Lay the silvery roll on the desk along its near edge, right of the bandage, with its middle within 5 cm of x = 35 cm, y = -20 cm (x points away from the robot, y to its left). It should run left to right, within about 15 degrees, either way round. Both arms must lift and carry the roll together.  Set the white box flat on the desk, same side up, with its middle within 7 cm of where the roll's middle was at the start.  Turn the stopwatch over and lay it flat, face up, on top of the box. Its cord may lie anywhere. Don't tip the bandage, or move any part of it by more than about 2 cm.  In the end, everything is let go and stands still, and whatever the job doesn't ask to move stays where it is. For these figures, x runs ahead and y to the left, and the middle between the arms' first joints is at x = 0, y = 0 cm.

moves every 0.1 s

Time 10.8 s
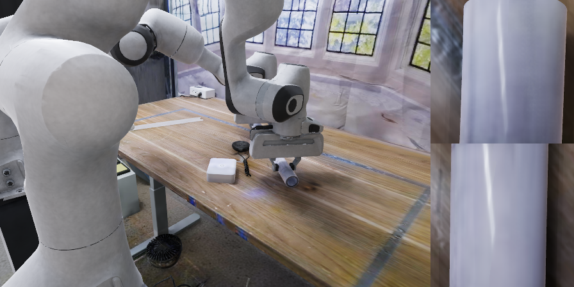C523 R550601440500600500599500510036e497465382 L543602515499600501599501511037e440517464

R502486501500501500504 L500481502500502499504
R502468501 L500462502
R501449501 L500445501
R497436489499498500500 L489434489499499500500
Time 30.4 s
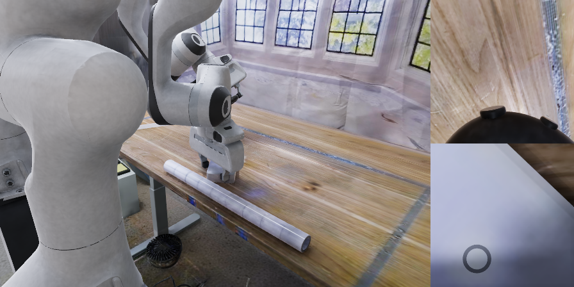C523 R501600433501600501559501419075e480453379 L515568503559575470579453540066e401465478

R527513526 L479475483493513478500
R529515529 L480478478493514478500
R530517531498498502500 L480479474492514477500
R530518532498498502500 L479480470492514477500
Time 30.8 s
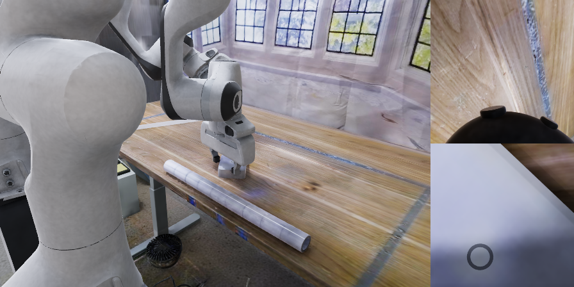C523 R508599439502600501559500419075e482455380 L510562500569560460572440535066e389465485

R529518533498498502500 L478481466491514477500
R528518533499498503500 L477481463491513476500
R527518533499498503500 L477481462491513476500
R527517533499498503500 L476480461491513476500
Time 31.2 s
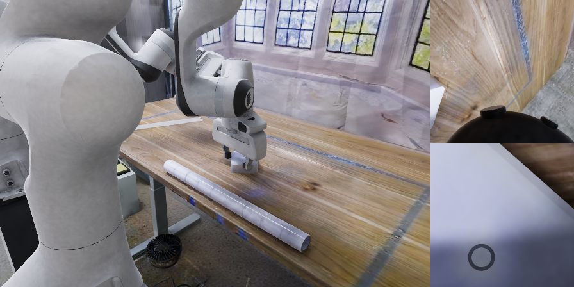C523 R518599447503600501559499419075e486459383 L504556492576536445558425531066e376469492

R527517534499498504500 L476480461491513476500
R527516534499498504500 L476479462491513476500
R526516535499498504500 L476479462491513475500
R528516536499498504500 L478481466492512479500
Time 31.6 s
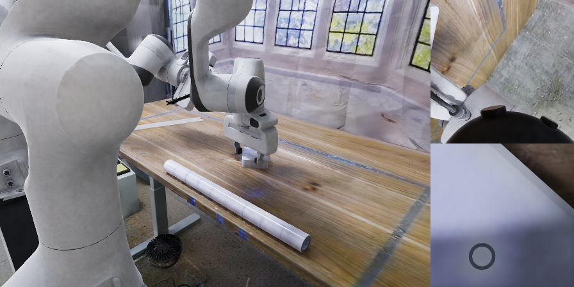C523 R527599455503600500559498419075e490463386 L498550483575513435543415532066e367476497

R528516538499498504500 L481484469493510482500
R526516536499498504500 L486489477496507488500
R524516534500499504500 L489492482498506493500
R521516531500499505500 L491495485499505497500
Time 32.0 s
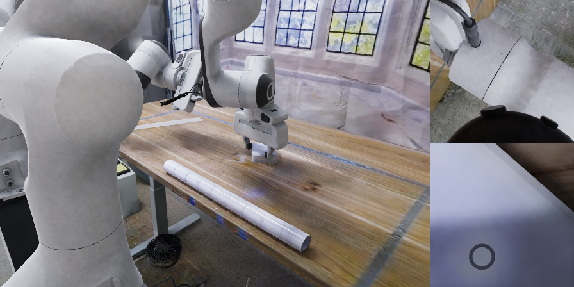C523 R535599463504600500559498419075e493468389 L496548480573500432533412535066e363480499

R519516529500498505500 L491496486500505499500
R505509517500498505500 L491497487501505500500
R492502506500498504500 L491497487501504500500
R480490496500498504500 L491497488501504500500
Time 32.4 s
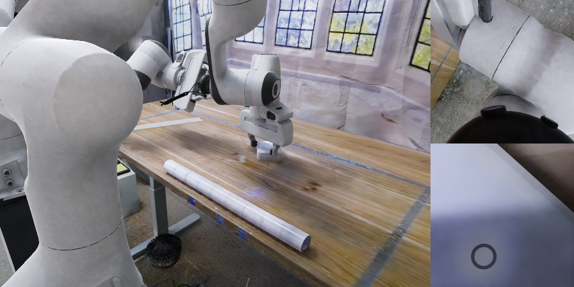C523 R539598467504600500559498419075e495471390 L497547480573500431533412535066e363481499

R473478490499498504500 L491498488501504500500
R473474487499499504500 L491498488501504500500
R473467486505497507500 L491499488501504500500
R473464485511495510500 L491499488501504500500
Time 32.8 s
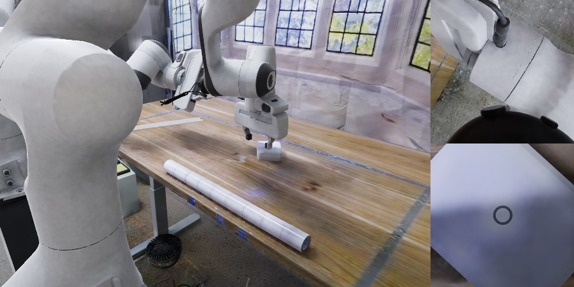C523 R533591466501600503560502420075e492465385 L497547480573500431532412535066e363481499

R475465485517492513500 L491499488501504500500
R479467485522491513500 L491499488501504500500
R481469485523491513500 L491499488501504500500
R481470486524491512500 L491499489501504500500
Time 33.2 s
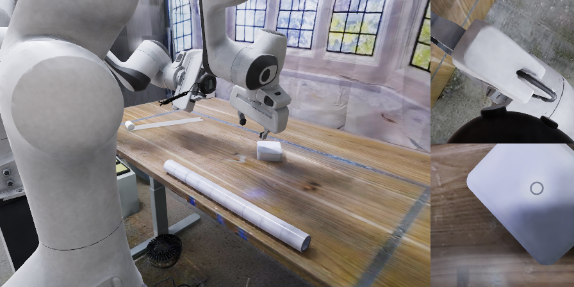C523 R528579463487596523563526427075e494457373 L496547478572500431533412534066e362481499

R480471488524491512500 L492499492501504500500
R480470490524491512500 L495500496
R481470491524491512500 L497500498
R482469492524491511500 L498500499
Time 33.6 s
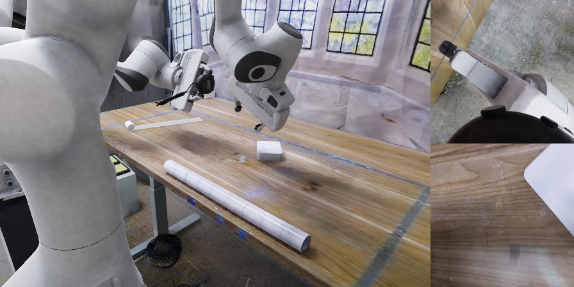C523 R524570460473586544564550442075e497453359 L495547477571500430533412534066e362481499

R482468492525491512500
R481468494525491513500
R481468497526491514500
R482467501527491515500
